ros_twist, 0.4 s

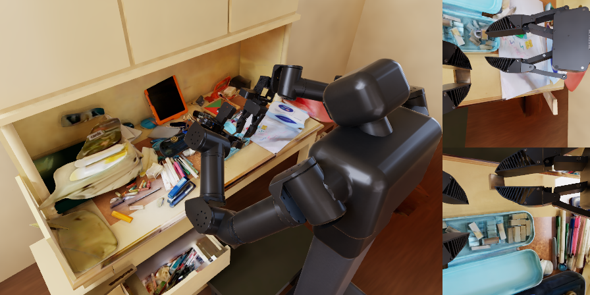R 522 -71 88, 2 53 -85, 100 -3 0, 37. L 473 -5 103, -3 -77 -64, -100 4 0, 18. Camera -212 686 930, 57 -49 -66, -65 -76 0

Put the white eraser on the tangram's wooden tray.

right_twist: {linear: {x: -0.100, y: 0.040, z: 0.003}, angular: {x: 0.70, y: -0.03, z: 0.00}}
right_gripper: {position: 0.038}
left_twist: {linear: {x: 0.000, y: 0.000, z: 0.000}, angular: {x: 0.00, y: 0.00, z: 0.00}}
left_gripper: {position: 0.004}
